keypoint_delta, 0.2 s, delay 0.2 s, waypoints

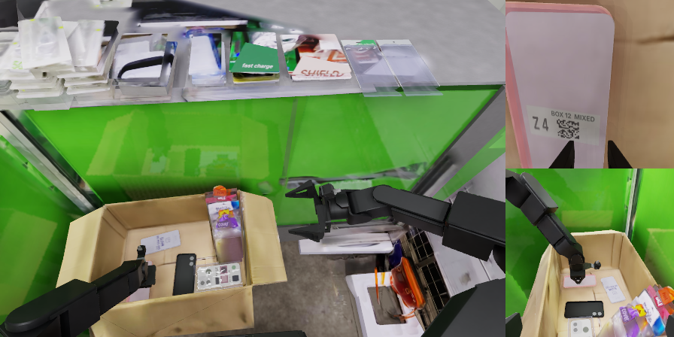R 119 650 310, -98 21 -2, -1 2 100, 99. L -362 1092 231, -7 100 -2, 99 7 14, 23. Camera 1140, 3 83 56, 100 -3 0

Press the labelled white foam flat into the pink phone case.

R500500500501501500500500500 L501500500537504506459496494
